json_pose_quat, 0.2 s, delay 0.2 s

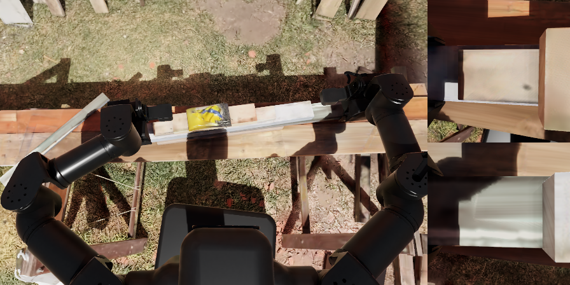R 536 -474 41, 0 0 -100, 100 10 0, 68. L 456 263 71, 0 1 -100, -99 -12 0, 63. Camera 158 13 1015, 26 -1 -97, -2 -100 0
{"right": {"position": [0.536, -0.474, 0.041], "rotation": [0.000, 0.672, 0.741, 0.002], "gripper": 0.068}, "left": {"position": [0.456, 0.263, 0.071], "rotation": [0.003, -0.748, 0.664, 0.003], "gripper": 0.063}}

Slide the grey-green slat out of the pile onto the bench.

{"right": {"position": [0.536, -0.480, 0.039], "rotation": [-0.003, 0.671, 0.742, 0.002], "gripper": 0.027}, "left": {"gripper": 0.022}}
